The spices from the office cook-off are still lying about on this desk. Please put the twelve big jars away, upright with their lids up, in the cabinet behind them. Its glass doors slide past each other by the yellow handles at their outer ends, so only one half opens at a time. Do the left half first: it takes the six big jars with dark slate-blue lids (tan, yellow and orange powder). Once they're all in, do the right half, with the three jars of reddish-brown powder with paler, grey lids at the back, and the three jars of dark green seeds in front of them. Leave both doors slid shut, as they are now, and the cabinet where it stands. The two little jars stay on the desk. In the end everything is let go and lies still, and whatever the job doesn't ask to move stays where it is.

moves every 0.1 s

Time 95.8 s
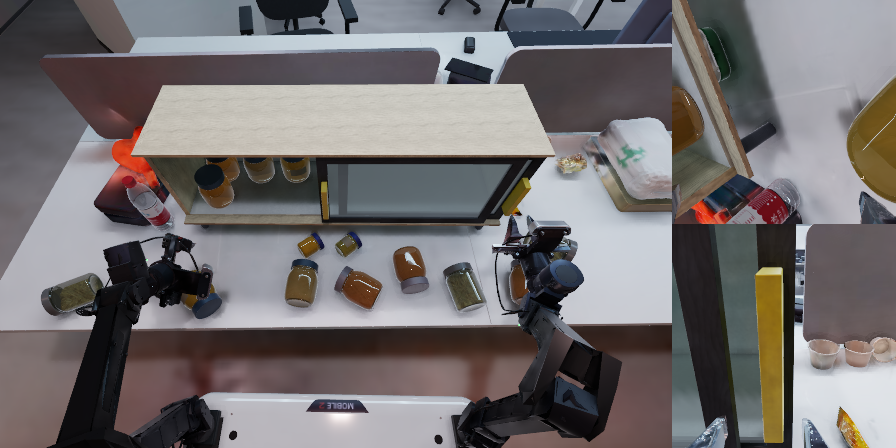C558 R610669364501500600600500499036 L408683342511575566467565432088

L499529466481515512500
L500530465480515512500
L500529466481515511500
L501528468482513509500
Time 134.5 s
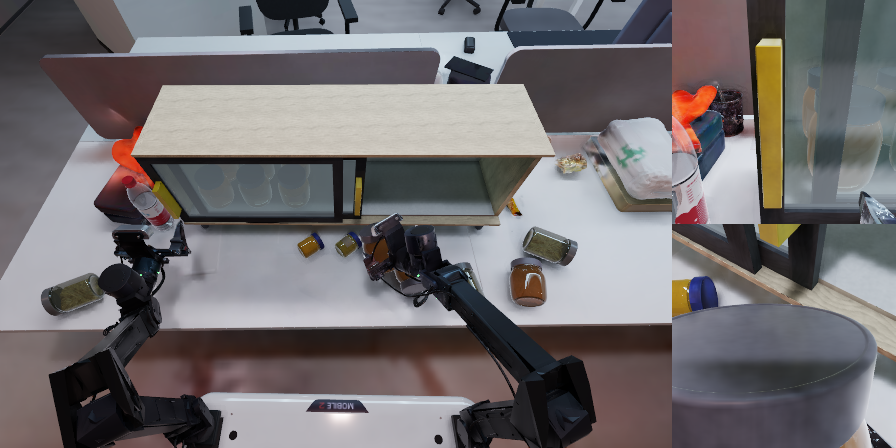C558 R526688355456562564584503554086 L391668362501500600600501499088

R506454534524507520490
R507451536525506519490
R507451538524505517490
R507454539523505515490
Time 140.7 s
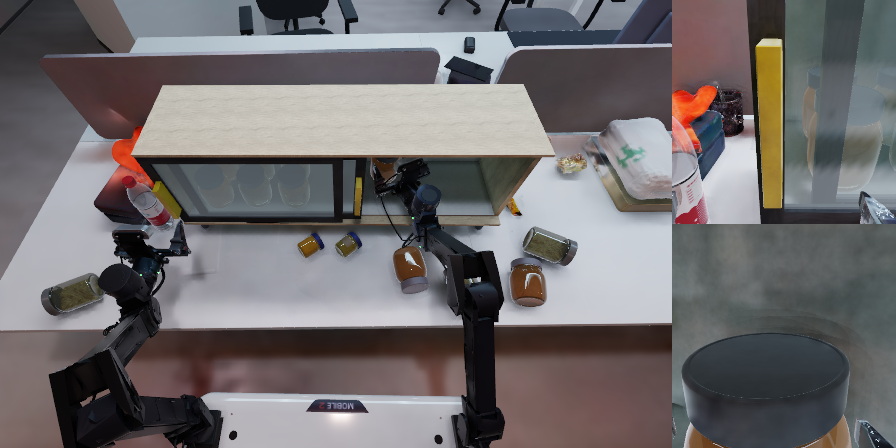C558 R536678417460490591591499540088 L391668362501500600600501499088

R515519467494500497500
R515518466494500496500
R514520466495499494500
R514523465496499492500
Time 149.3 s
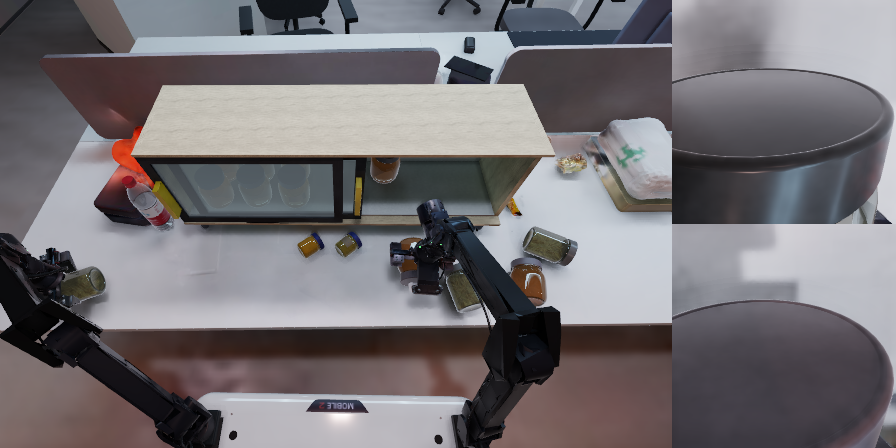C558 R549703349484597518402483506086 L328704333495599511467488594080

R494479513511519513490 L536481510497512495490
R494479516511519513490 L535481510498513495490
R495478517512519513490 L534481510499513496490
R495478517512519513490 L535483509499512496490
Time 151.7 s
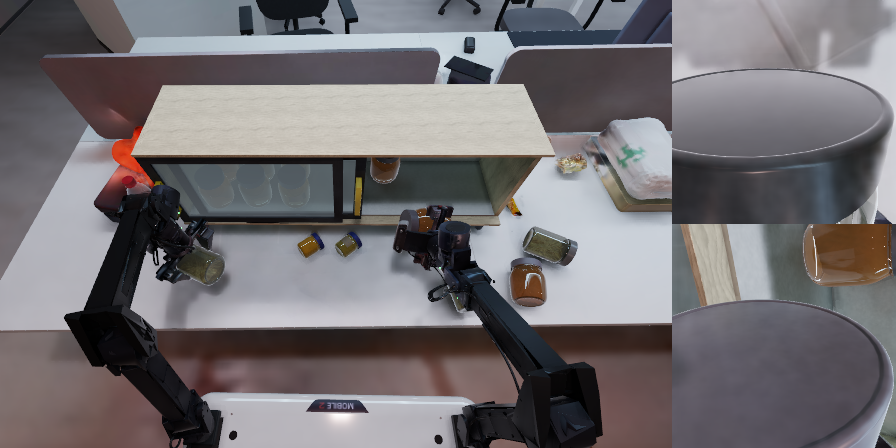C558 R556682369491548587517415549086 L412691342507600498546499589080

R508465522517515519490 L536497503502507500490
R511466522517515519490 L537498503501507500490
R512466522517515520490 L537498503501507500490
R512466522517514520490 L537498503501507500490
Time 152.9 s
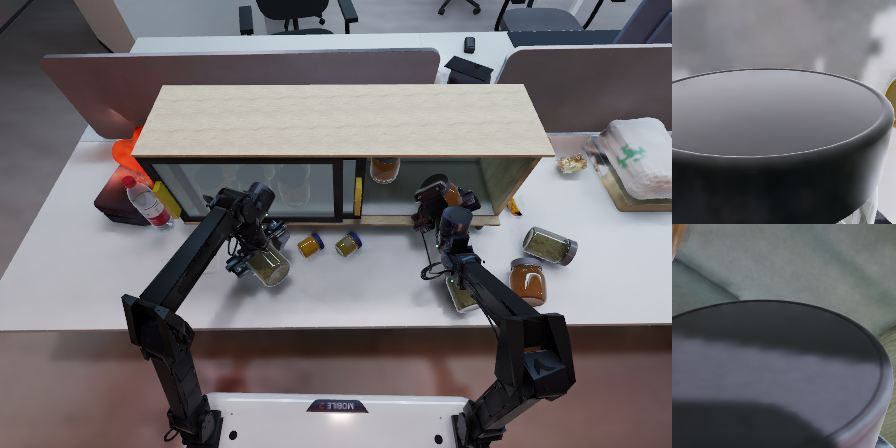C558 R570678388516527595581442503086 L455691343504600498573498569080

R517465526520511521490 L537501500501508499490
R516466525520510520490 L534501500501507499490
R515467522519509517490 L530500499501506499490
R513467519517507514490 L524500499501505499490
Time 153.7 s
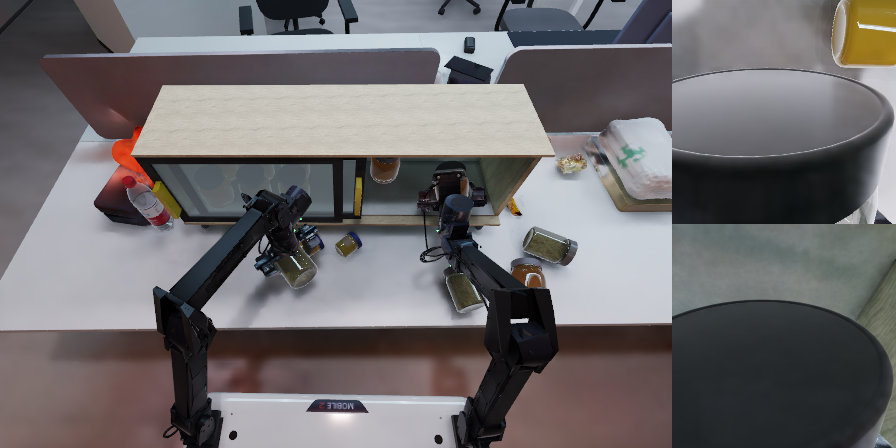C558 R578678398526521594593468481086 L471692343504600500582497558080

R507468511514503506490 L512500499500503498490
R506467510514503506490 L510500500
R505468510514503505490 L510500501501502498490
R505469510514503505490 L512499500
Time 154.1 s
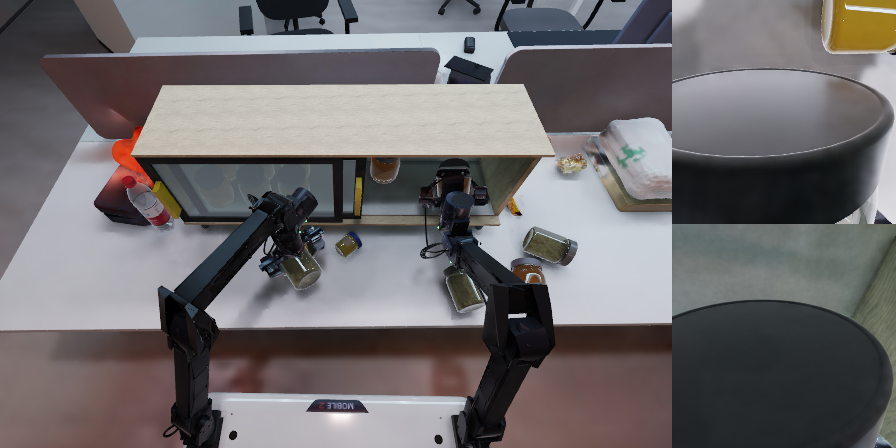C558 R580678400528520594594474478086 L474692342505600500583496556080

R505468509514503505490 L512499501501502498490
R504467507513502504490 L508499502
R503467506512501503490 L505499502
R502467505512501502490 L504499502
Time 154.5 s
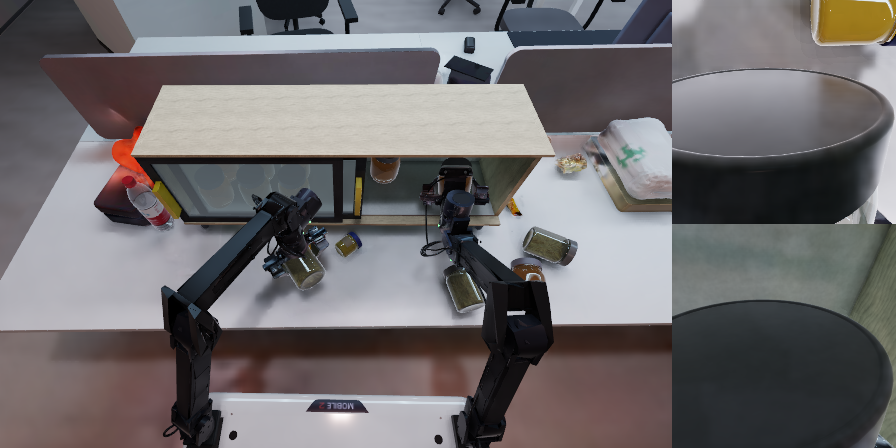C558 R581678401529519594594477475086 L476692342505600500584496554080

R501469504511501501490 L504499501
R500469504511501501490 L503499501
R500470504511501501490 L503499501
R500473503510500501490 L503499501
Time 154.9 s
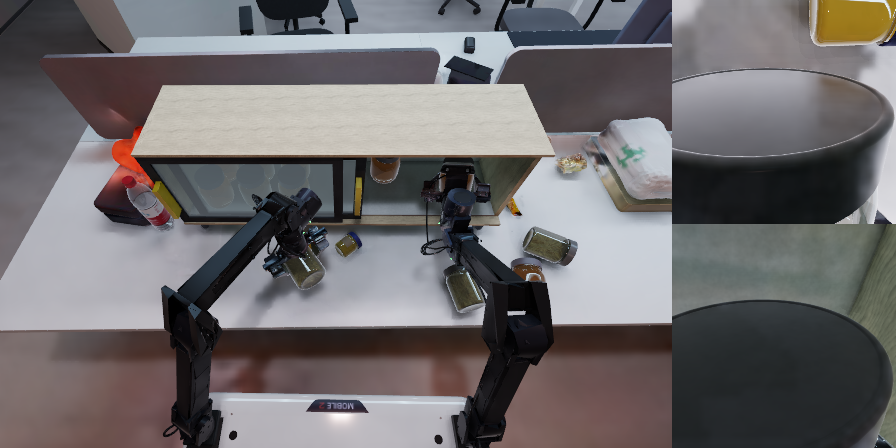C558 R581674402530515594594479474086 L476692342506600500584495554080

R499481502507500500490 L503499501
R499488501504500500490
R499493500
R500495500
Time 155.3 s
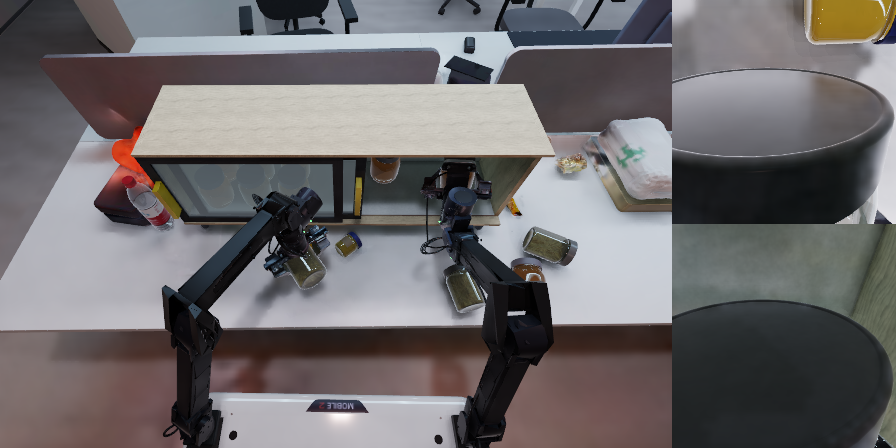C558 R581671403530511595594480473086 L476692343506600500584495554080

R500497500
hold
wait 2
R504500491505503506490 L509501499501503500490
R507501482510506511490 L519502497501505499490
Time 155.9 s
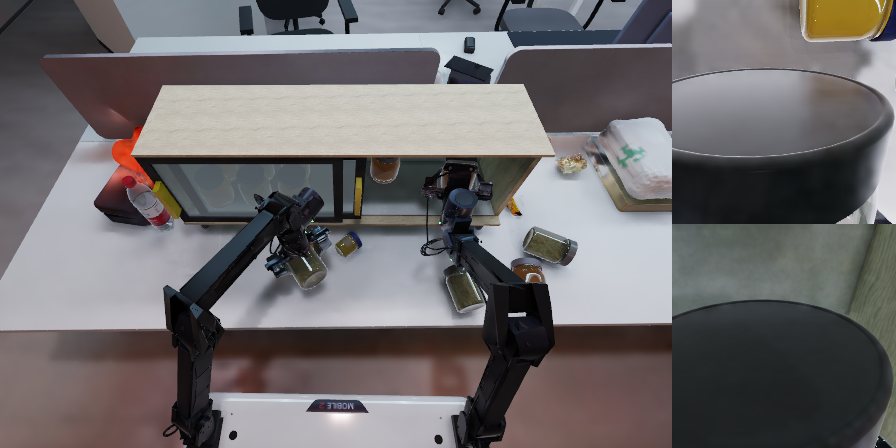C558 R581670401531508595594485470086 L478692342507600501585494553080

R511504499508506513490 L530504496502508498490
R513506522504504512490 L534504496503510497490
R513512534500502508490 L536505497504511497490
R512521535497500505490 L536505497504511497490
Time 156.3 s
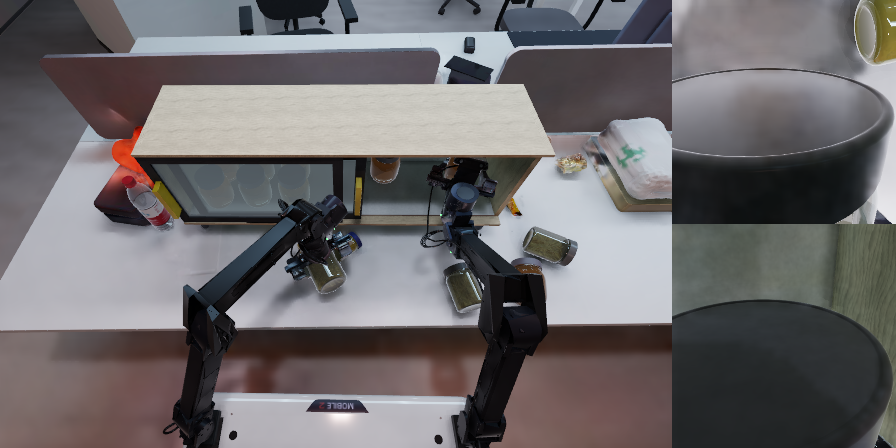C558 R586668408537503593593500463086 L491694340510599503590490542080

R511525534495500503490 L535506497504510497490
R510524532496499502490 L534509497505510496490
R509521530497499501490 L534511498505510496490
R508519524497499501490 L531518499504509497490
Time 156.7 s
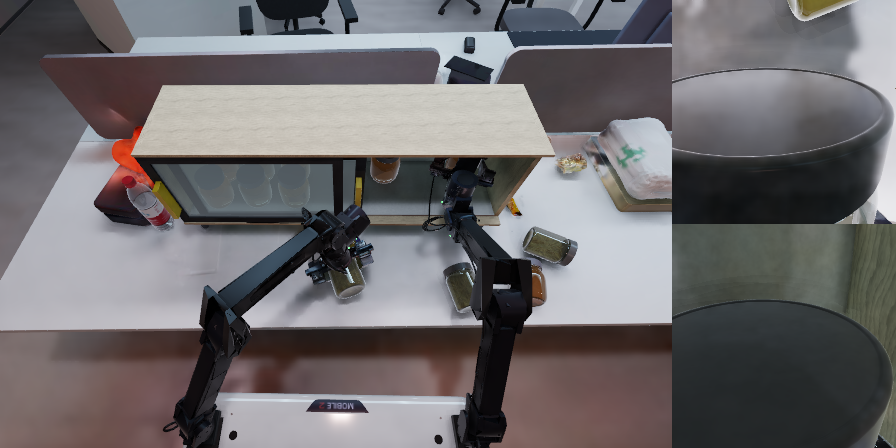C558 R591674420537505593593501463086 L504699338514599506594485530080

R507518518497499501490 L527524499504508497490
R504521511497499501490 L516529501503505498490
R501525506 L508531503502502499490
R500524503498499500504 L503526505
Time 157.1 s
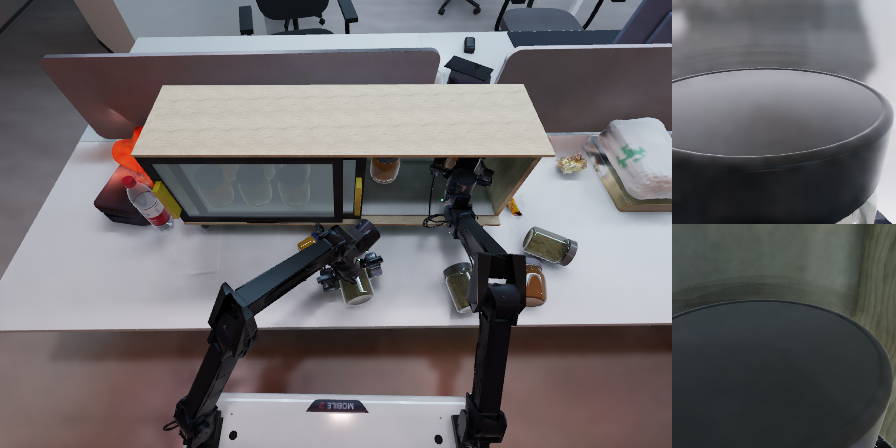C558 R592679424537507593593501463086 L510710337515599506596484525080

R500519502 L502520505
R500513501499499500514 L501513505
R500511500 L501510505
R499512496 L500505504
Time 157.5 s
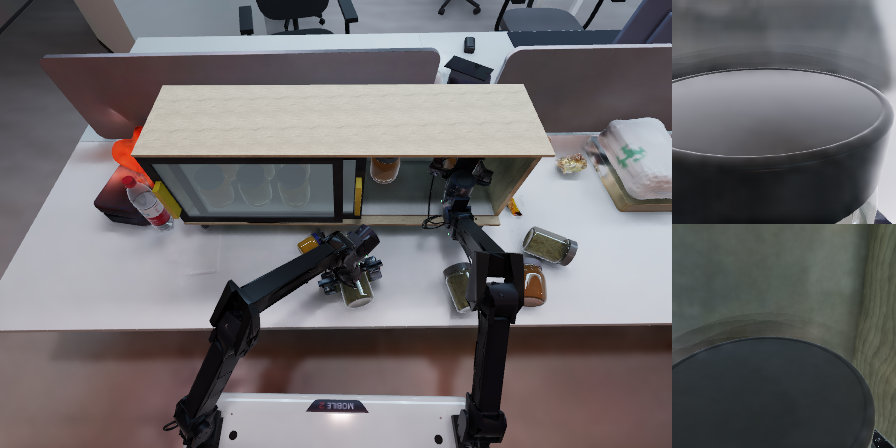C558 R592678425536502593593503464088 L510715338516599506595483525080

R498519492494500500500 L500502503
R494524483492500500500 L499501502501500500514
R491526476492499500500 L498501502501500500509
R488524470492499500500 L497500501501500500507
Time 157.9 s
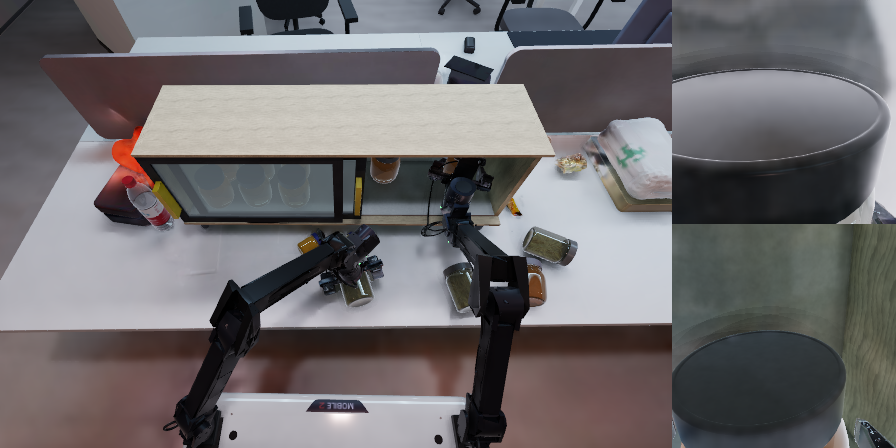C558 R590677418536502593593503464088 L510715338517598507595482524088

R489523466491500500500 L497498501
R494525463488502500500 L496492501
R500528462486502499500 L495487500
R507533462482503499500 L494482499
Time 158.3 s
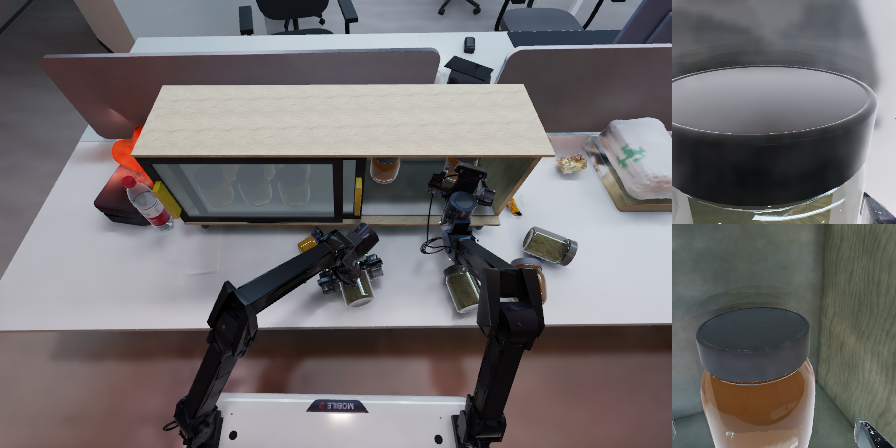C558 R588676404538506593593501462088 L510712338517598508595481525088

R510536462479504500500 L494481498
R512537461477504500500 L493481498
R515539461474504500500 L488478498500502502500
R517539461473503501500 L483473498501503502500
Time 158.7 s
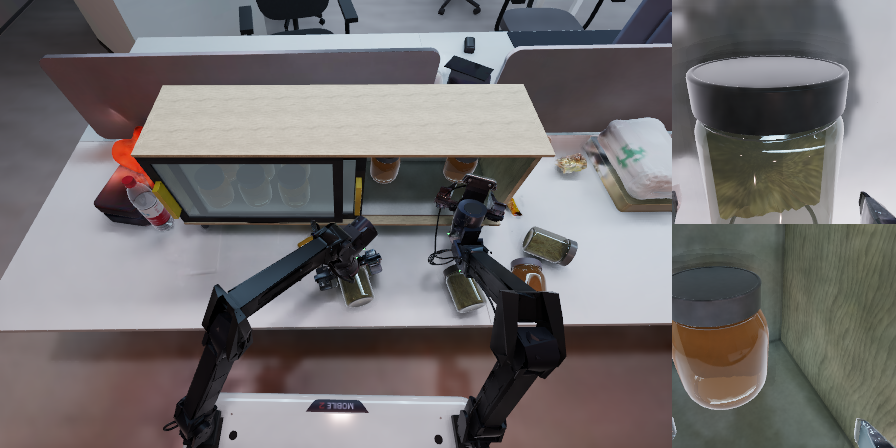C558 R592678391542521588591494458088 L508704338517598508595481523088

R518540460470503503500 L474476499503505503500
R518540460469503504500 L469481500505507504500
R518540460468502505500 L465488502506508505500
R518537461467501507500 L464491502507508505500
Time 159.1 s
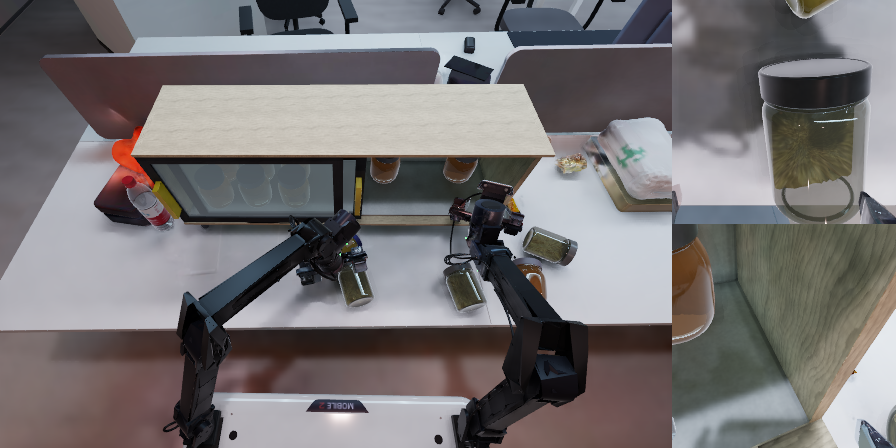C558 R600681379544544578589486457088 L497696337515598512597483515088

R517535461467500508500 L465492504508509504500
R516535460467500508500 L465493505509509504500
R515536459467499509500 L465494505509509504500
R514535459468499510500 L465495504509509504500
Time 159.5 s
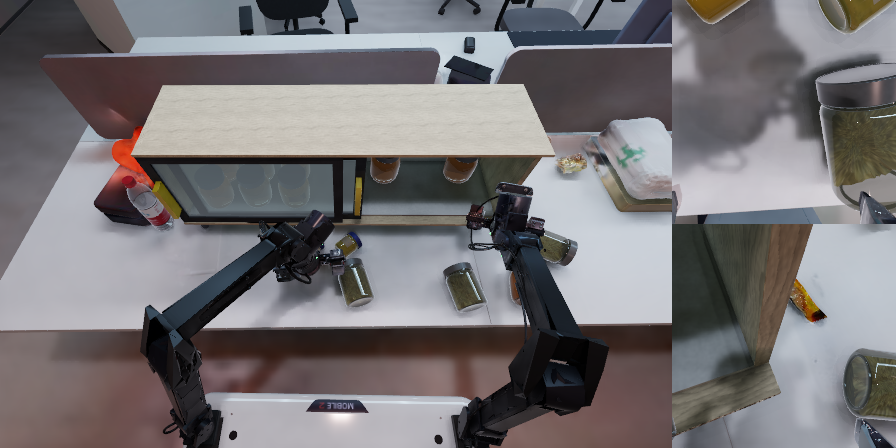C558 R608682370541567562590482460088 L484692337514597519599485503088

R513535459468498510500 L465495504509509504500
R512536459467498511500 L465495505509509504500
R511535458466498512500 L465496505509509504500
R511533456467497513500 L466496504509509504500
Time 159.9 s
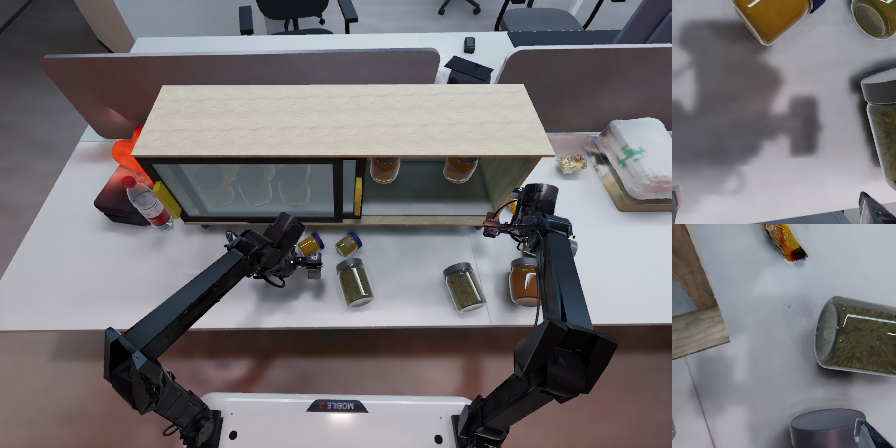C558 R615685362535583545592480465088 L472690338514595527599488493088

R510531454467497514500 L466496503510510505500
R509529454468497514500 L465496503510510505500
R500526464476498511500 L478499504506506504500
R498524465477498511500 L481499504506505503500
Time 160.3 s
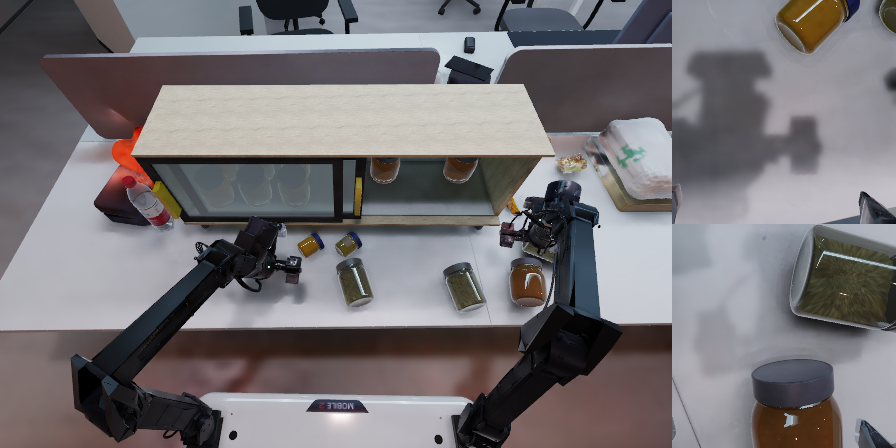C558 R622688353525594522594482472088 L460688338514592536598493481088

R500521467477497512500 L480500502506506503500
R502521464477498512500 L478499502506505503500
R496520468481499510500 L488500502504504502500
R493518472483499509500 L491501501503504501500
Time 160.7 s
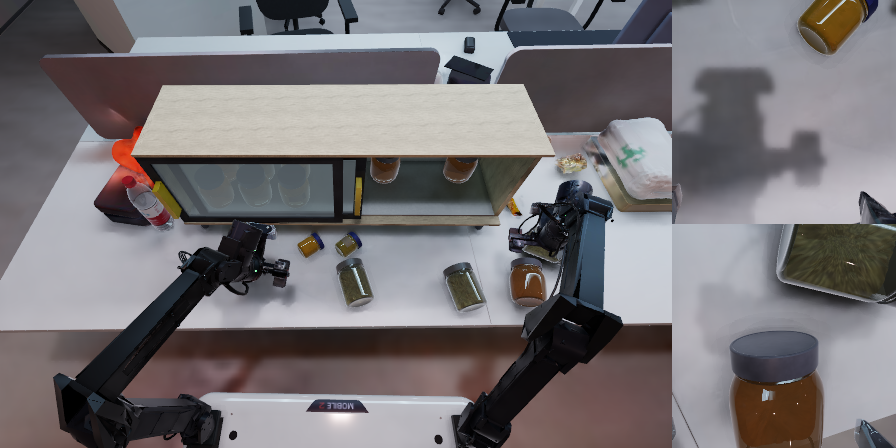C558 R626689348519598510596483476088 L454687338514590540597496475088

R494517475484498509500 L490501501503504501500
R495517474484499510500 L488501502503503502500
R494516474485499509500 L491501502503502502500
R492516475485499509500 L492501501502502501500
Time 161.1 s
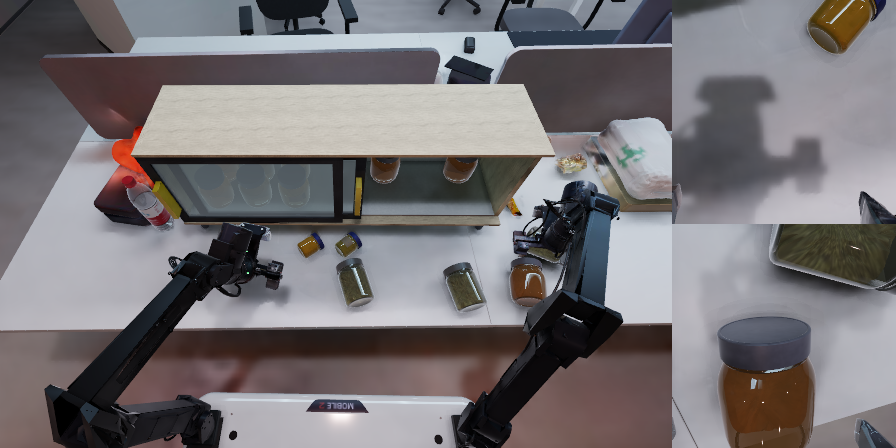C558 R628690345516599504596485478088 L450686338514589543596498472088

R492515476485499509500 L492501501502502501500
R492516476485500509500 L491501501502503501500
R492515476486500509500 L493502501502502501500
R491514478488500508500 L496502502
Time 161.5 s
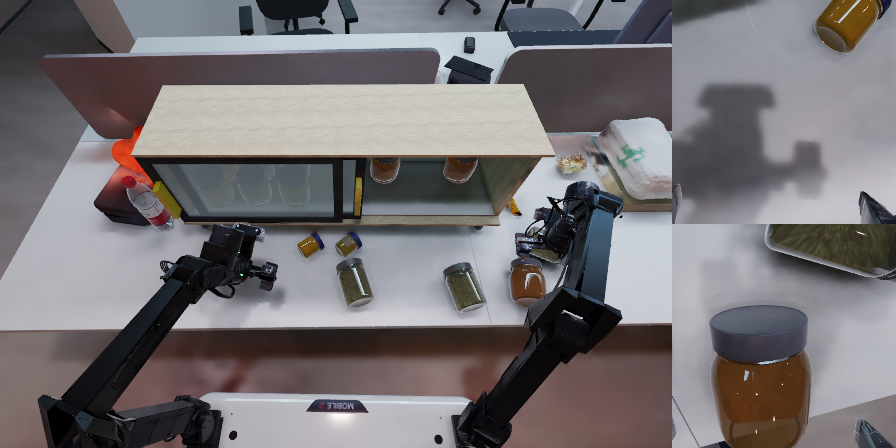C558 R629690343514599499597486479088 L448686338515588545595499470088

R490513480489500507500 L499502502
R489513482489500507500 L499502501
R489513482489500507500 L499502501
R489513481490500507500 L499503501
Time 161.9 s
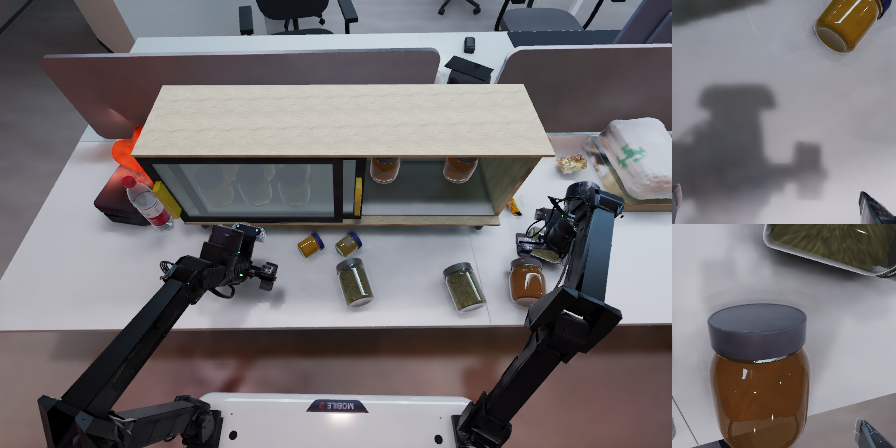C558 R629690343514599499597486479088 L448686338515588545595499470088

R489513481490500507500 L499502501
R491510486492500506500
R494506491495500504500
R497503494497500502500
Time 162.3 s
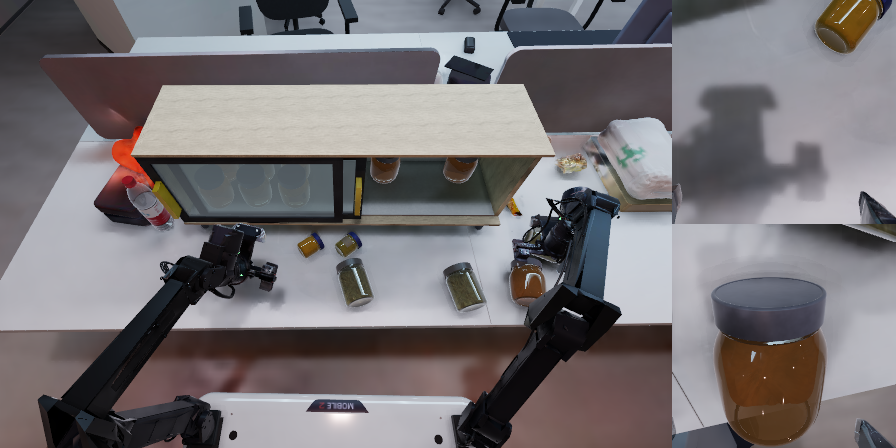C558 R626693339509599491597490480088 L448686339515588545595500470088

R498501497
R499500498
hold
hold
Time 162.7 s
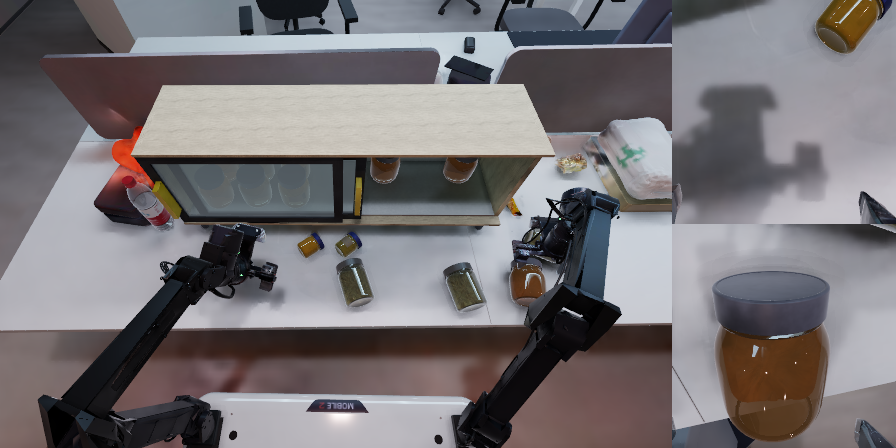C558 R626693339508599490598490480088 L447686339515588545595500470088

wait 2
R502515499
R504529499500502500500
R505534500
R505532501
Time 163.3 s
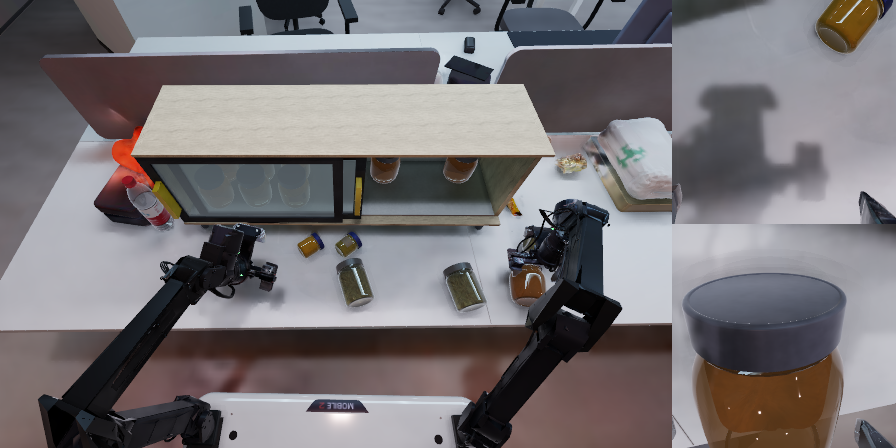C558 R627703337507599488597491480088 L447686339515588545595500470088

R504529501
R504525501
R504519502
R503516502
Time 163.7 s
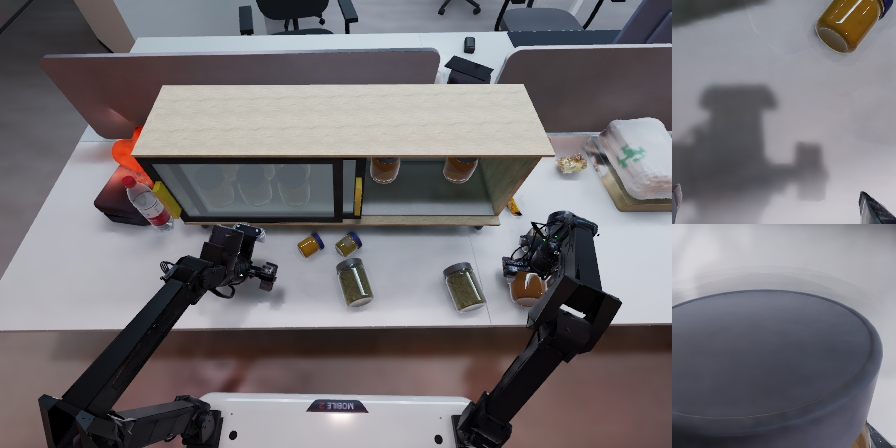C558 R627714337507599489597490479088 L447686339514588545595500470088

R502511502501500499476
R501506501501499500476
R501502501501499500479
R501501501501500500479
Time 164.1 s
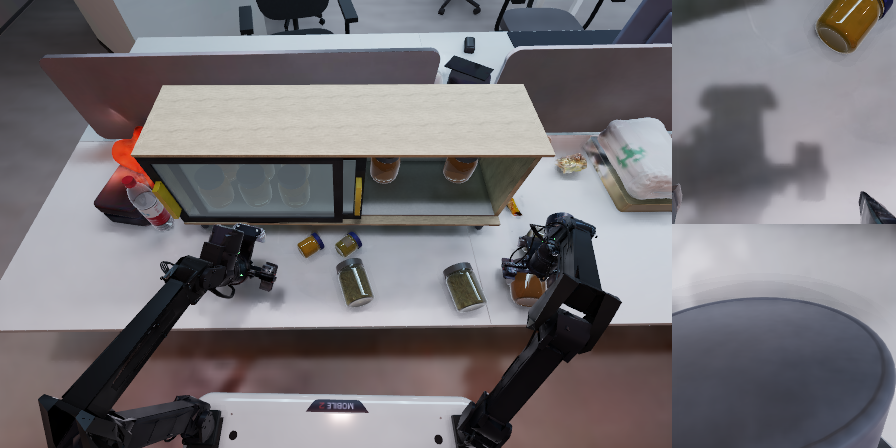C558 R628715337507599489597490479086 L447686339514588545595500470088

R501493501500500500479
R502486500
R499473505503500499490
R496463509507499497490
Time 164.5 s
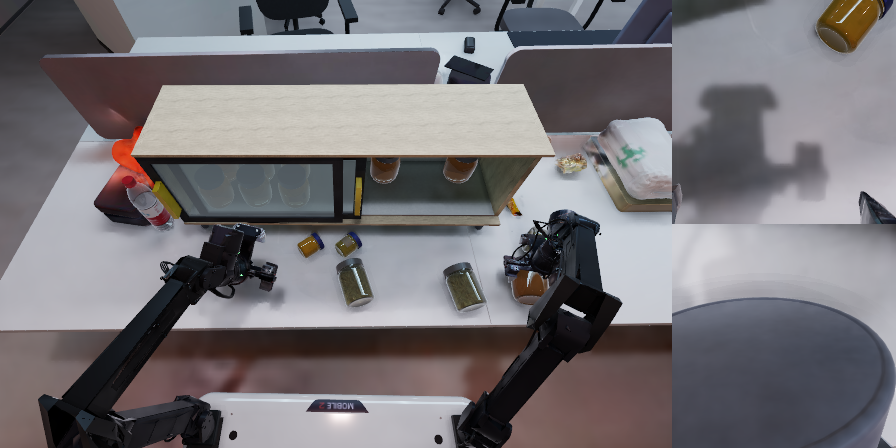C558 R627711338507599491597492479086 L447686339514588545595500470088

R490460516513499496490
R486461523516498496490
R483467527520498495490
R482472528522498495490
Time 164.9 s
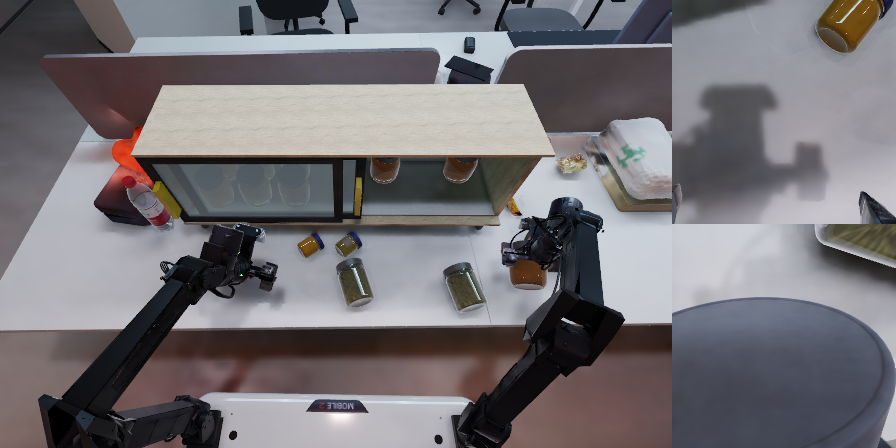C558 R622700343510599506598491481086 L447686339514588545595500470088

R483473528524498494490
R484473529526499494490
R485474527527499494490
R485474527527499494490
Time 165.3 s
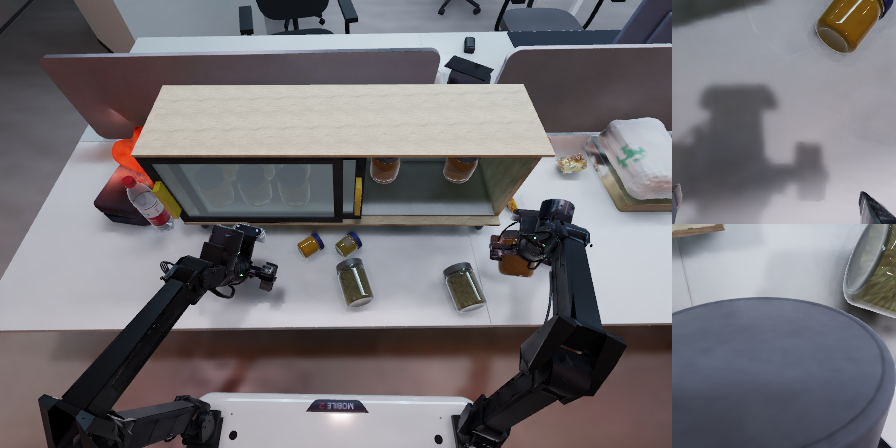C558 R614694351515593534598491481086 L447686339514588545595500470088

R485474526528499494490
R485473526528498494490
R485471526529498494490
R485469526530498494490
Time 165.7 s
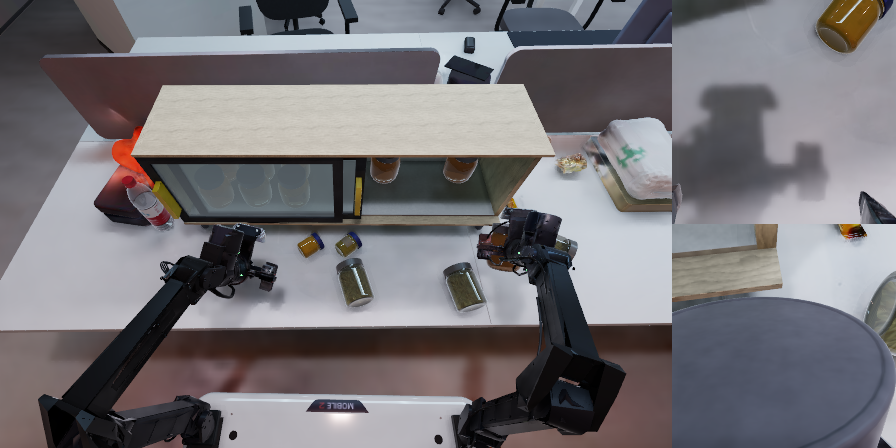C558 R607691355518580558598491481086 L447686339514588545595500470088

R484467525531498495490
R483465525531498495490
R481462525532498495490
R480459524532498495490
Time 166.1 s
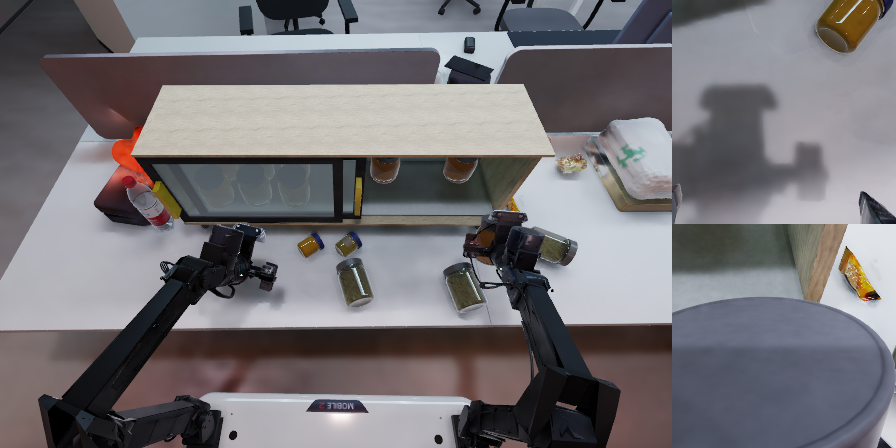C558 R598688360518560578598492483086 L447686339514588545595500470088

R479455524533498496490
R478451525533498497490
R476450527531497498490
R474449528530497498490
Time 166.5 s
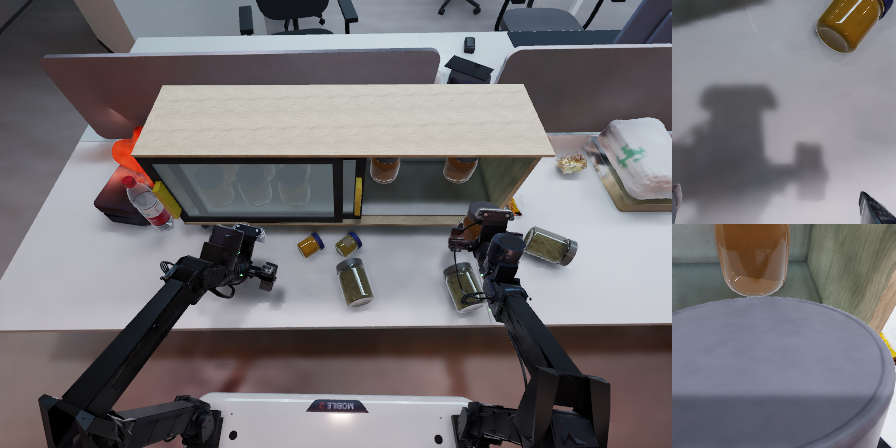C558 R590682366516540590599494486086 L447686339514588545595500470088

R475457531526498499490
R476463533522498500490
R478464533520498501490
R480461535519498501490
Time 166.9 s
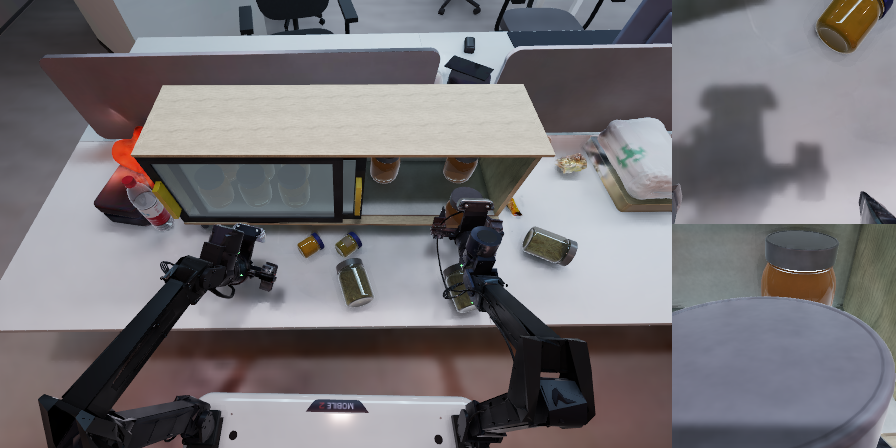C558 R579679378511524596599495490086 L447686339514588545595500470088

R480462537517498502490
R481466536516498502490
R482470536514498502490
R483471536513498502490
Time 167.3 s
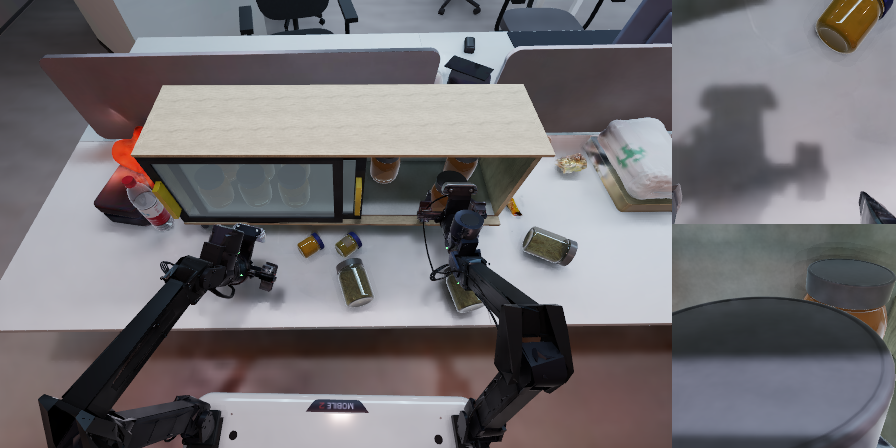C558 R571678391507519598600497494086 L447686339514588545595500470088

R483470536513498503490
R484473537513498503490
R485476537512498502490
R486476536511498502490
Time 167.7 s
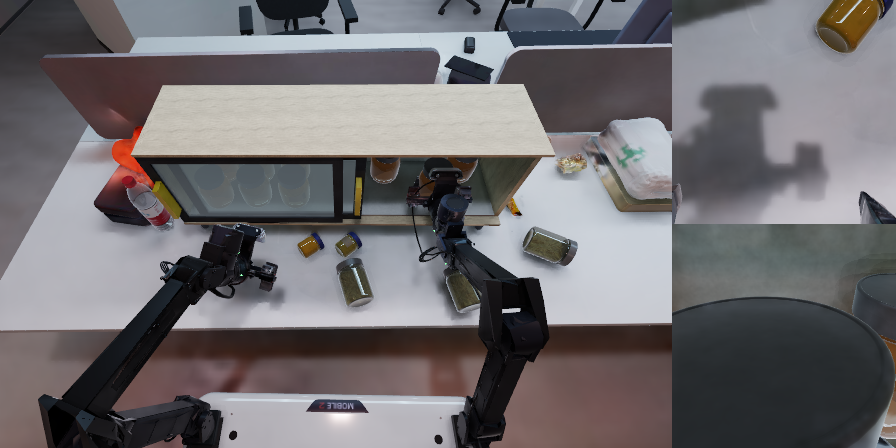C558 R566679403504517598600498497086 L447686339514588545595500470088

R488476535511499502490
R491476532510499502490
R494476524510499502490
R497476520510500502490
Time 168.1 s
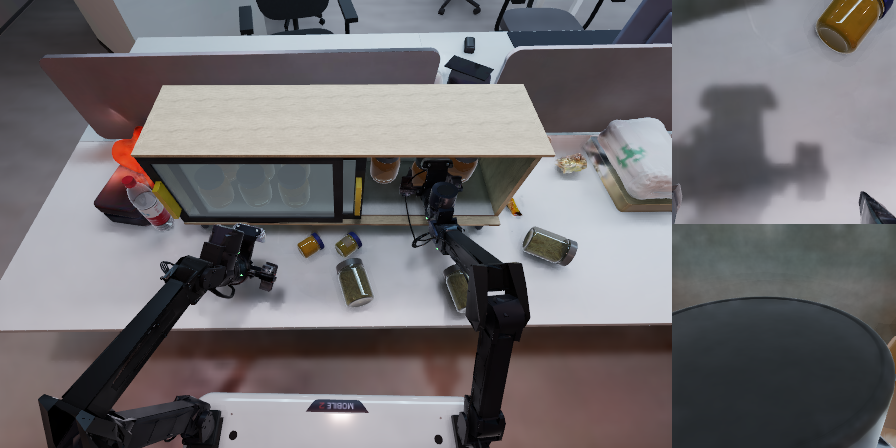C558 R563683415502517599600498498086 L447686339514588545595500470088

R498474518510500502490
R499473516510500502490
R500473513510500502490
R500473511510500502490
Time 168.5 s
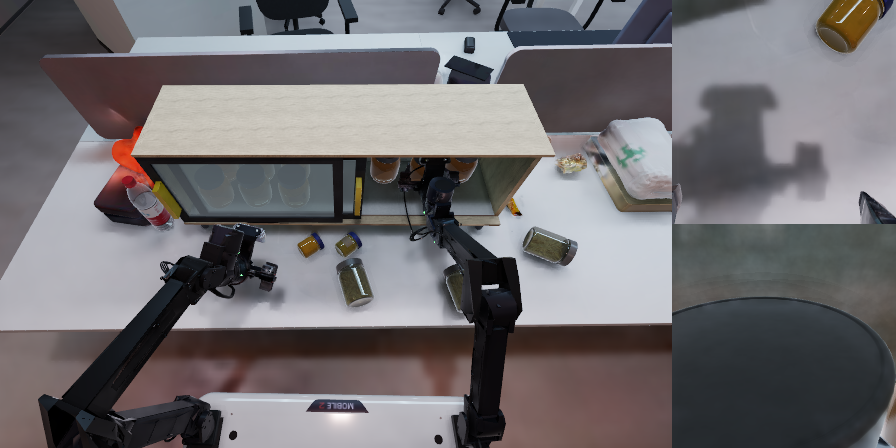C558 R563683420502516599600499498086 L447686339514588545595500470088

R500474510509500502490
R499475509509500502490
R500476509509500502490
R500477510509500501490
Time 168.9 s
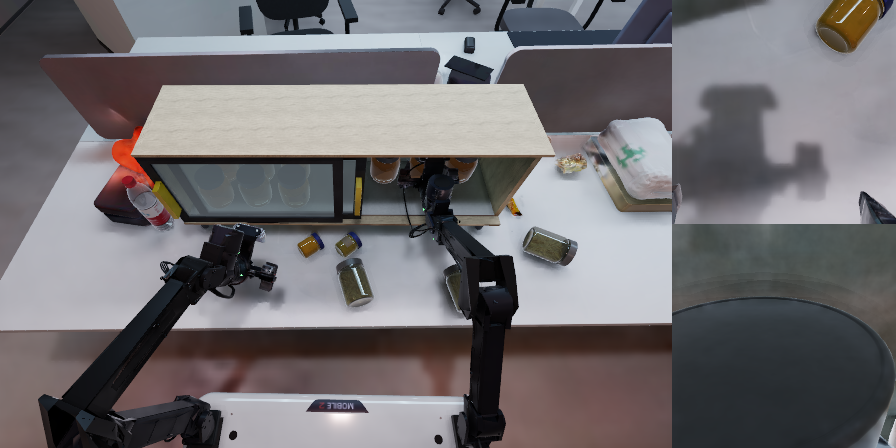C558 R563683422502515599600499498086 L447686339514588545595500470088

R500477507508500501490
R500477504508500501490
R499477502508500501490
R499477502508500501490
R499477502508500501490
R499477502508500501490
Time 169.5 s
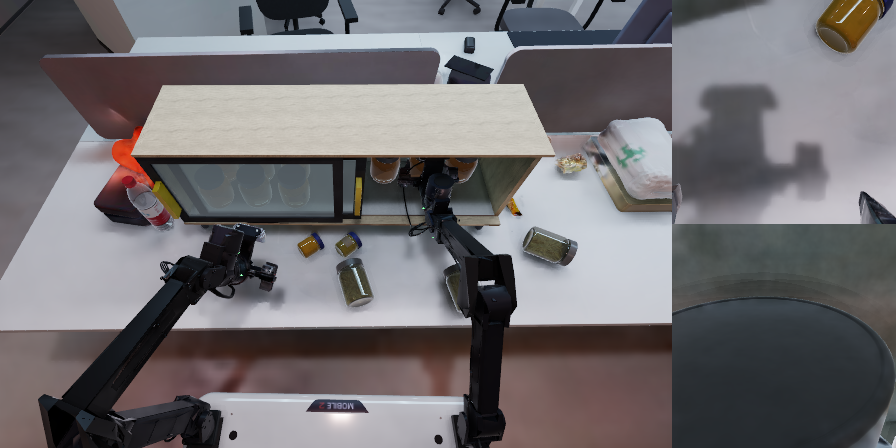C558 R563683424502514599600499498086 L447686339514588545595500470088

R500477502507500501490
R500480502506500501490
R500485501505500501490
R500490500503500501490
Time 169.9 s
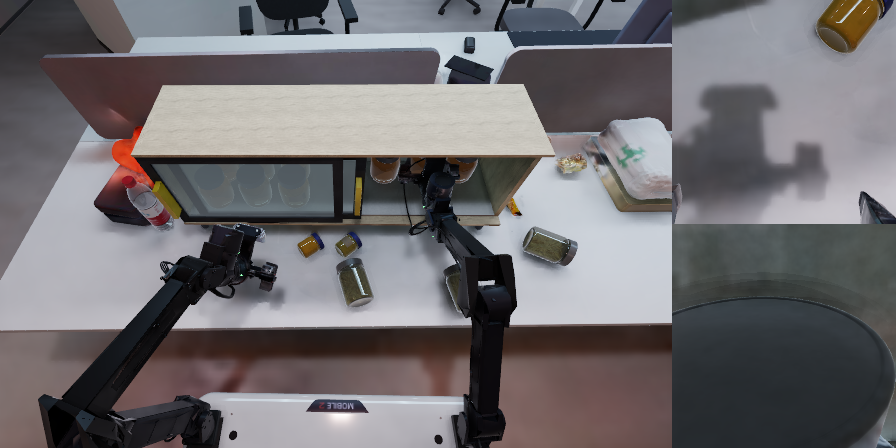C558 R563679424502509600600500498086 L447686339514588545595500470088

R500494500
R500496500
R500496500
R500497500
R500498499
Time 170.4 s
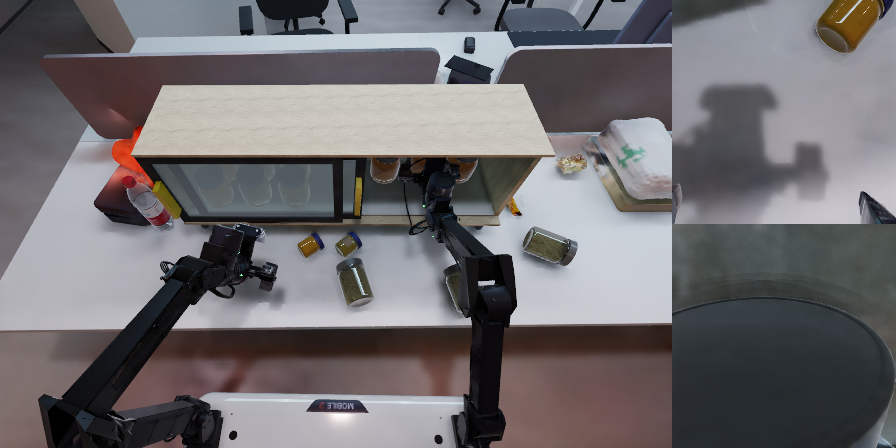C558 R563679425502508600600501498086 L447686339514588545595500470088

hold
hold
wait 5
R500509501
R500516503
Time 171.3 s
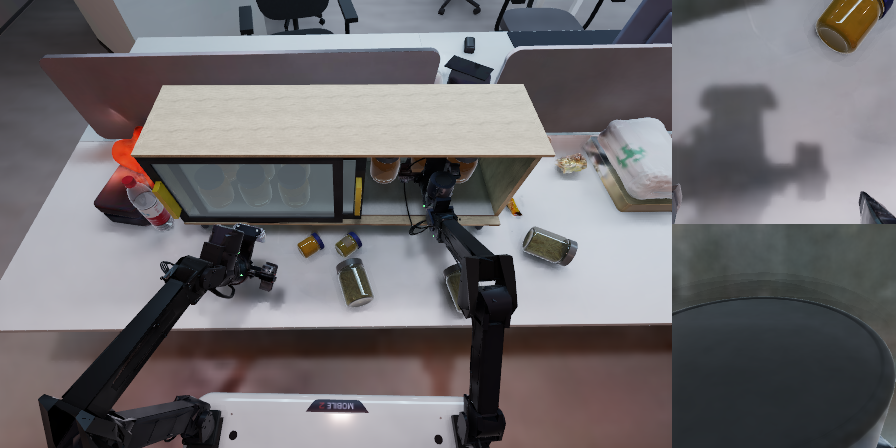C558 R563678425502507600600501498086 L447686339514588545595500470088

R500517503500500500504
R500520502
R500515501499500500514
R500509501
